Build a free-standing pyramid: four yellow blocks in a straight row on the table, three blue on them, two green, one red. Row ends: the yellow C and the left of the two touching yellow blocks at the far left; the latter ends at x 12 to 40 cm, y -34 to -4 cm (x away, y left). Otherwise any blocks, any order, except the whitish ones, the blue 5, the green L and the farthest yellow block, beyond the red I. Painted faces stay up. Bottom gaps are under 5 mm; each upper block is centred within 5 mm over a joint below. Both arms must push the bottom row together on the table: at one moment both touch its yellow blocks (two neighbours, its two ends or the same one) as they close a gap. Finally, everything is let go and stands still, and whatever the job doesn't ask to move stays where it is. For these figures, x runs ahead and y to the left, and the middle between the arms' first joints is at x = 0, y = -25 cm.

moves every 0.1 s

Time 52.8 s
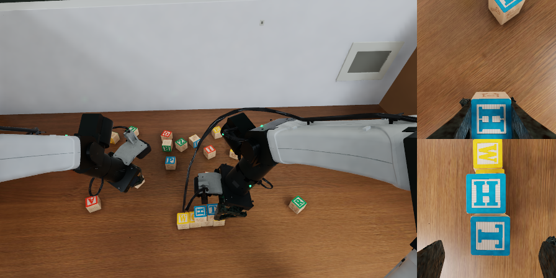C545 R504626319455589493491503600065 L451628344527587542582501443030

R525472552507489503500 L533445484506520500490
R527492558505480502500 L550463464502531500490
R526516555503471501500 L560479454501538500490
R523524548505465502500 L561486453503541500490
R515522533508464505500 L556500453502540499490
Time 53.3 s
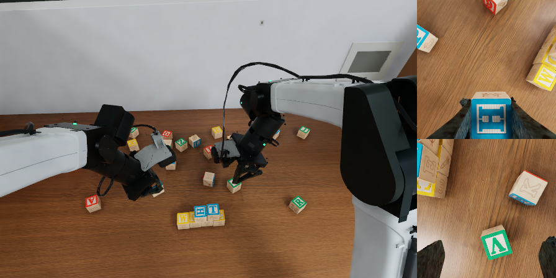C545 R514626341458589483469503595065 L472620328541588525552499415030

R510520520509466506500 L551512453500538500490
R506517506507474505500 L539516467501532499490
R504515501505481505500 L530518480501526499490
R504510500504488504500 L522517493504519498490
R503507503503493503500 L519514499506515498490
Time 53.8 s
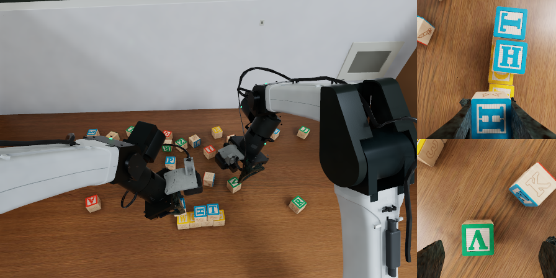C545 R516631343460589478445496583065 L486626319548587511519502402030

R503505502502496503500 L513507499505510498490
R503505501 L507503497502506499490
R503504501 L504501496500503499490
R504504501 L504500497
R504504501 L504501497
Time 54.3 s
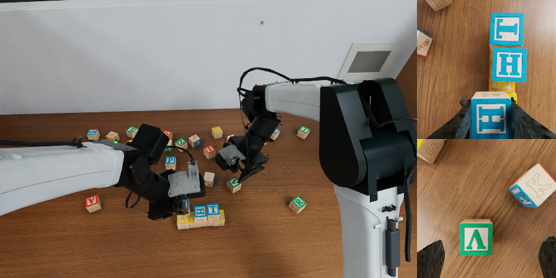C545 R516631344460589478443495582065 L487627319550586511514505401030

R504504501 L504501497
R502504500 L503501497
R501504498 L502501498
R500503497
R501503497
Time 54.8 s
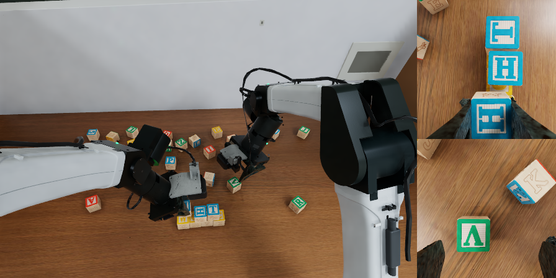C545 R516631345458588478442493581065 L488628318551586510512504401030

R501503497
R501503497
R501502498
hold
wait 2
R500507497497501499500 L501501499499501501490
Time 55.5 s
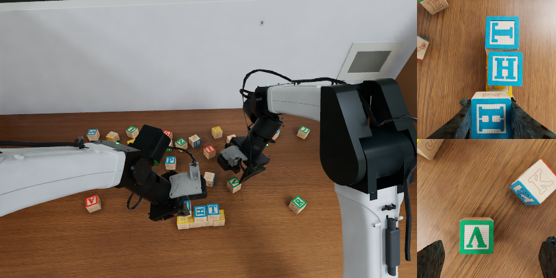C545 R517632344458588477442494581065 L488628318551586510512504401030

R501515495495501498500 L502502498
R501520494493501498500 L503502498
R501521493493501498500 L503501498499501501490
R501518494494501498500 L502502497499501501490
R501515495495501498500 L502503497499501501490
